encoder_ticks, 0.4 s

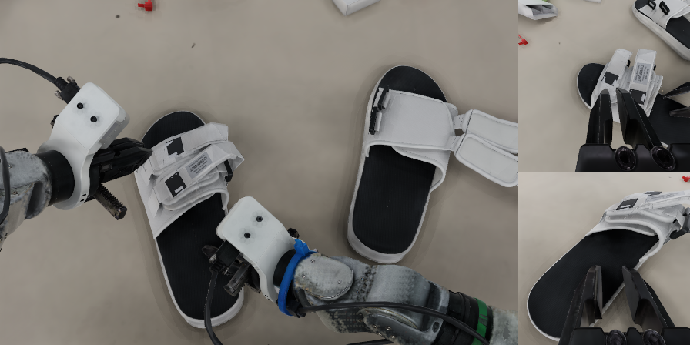R joints -49 -32 50 -11 60 39 -15, 312 53 35, 54 66 -51, 77 -63 0, 24. L joints -87 68 -87 18 -81 18 -31, 395 127 107, 52 -60 -61, -76 -65 0, 6. Camera 83 28 661, 45 -4 -89, -8 -100 0
1486,1682,2616,1921,2728,2488,1882,24,1061,2824,1058,2257,1121,2256,1697,6

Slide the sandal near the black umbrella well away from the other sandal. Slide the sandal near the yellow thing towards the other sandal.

1628,1563,2457,1672,2868,2512,1605,23,1140,2990,1057,1911,1155,2156,1998,21
